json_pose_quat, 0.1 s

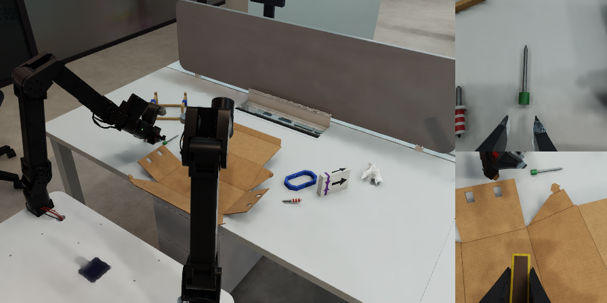R 379 22 121, 22 71 -67, 97 -26 5, 17. L 425 238 46, 70 0 -71, 0 -100 1, 22. Camera -411 -663 833, 67 48 -57, 58 -81 0
{"right": {"position": [0.379, 0.022, 0.121], "rotation": [0.229, -0.717, -0.565, -0.338], "gripper": 0.017}, "left": {"position": [0.425, 0.238, 0.046], "rotation": [0.003, 0.925, 0.001, 0.379], "gripper": 0.022}}

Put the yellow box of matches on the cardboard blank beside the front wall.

{"right": {"position": [0.363, 0.036, 0.104], "rotation": [0.250, -0.698, -0.588, -0.323], "gripper": 0.011}, "left": {"gripper": 0.021}}
